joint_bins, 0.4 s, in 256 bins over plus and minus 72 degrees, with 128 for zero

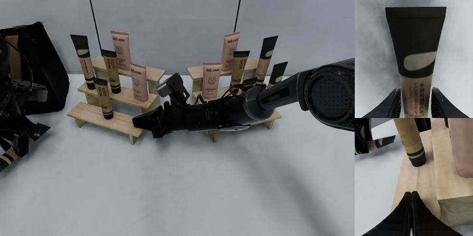R joints 24 145 -89 -75 -53 56, 435 68 54, 17 94 -29, 91 -26 -31, 0. L joints 1 124 -83 6 62 19, 374 324 34, -15 8 -99, -37 -93 -2, 30. Camera 29 -13 439, 74 -2 -68, -1 -100 1

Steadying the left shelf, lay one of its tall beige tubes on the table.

128 128 128 128 128 128 0 128 130 128 128 126 128 0
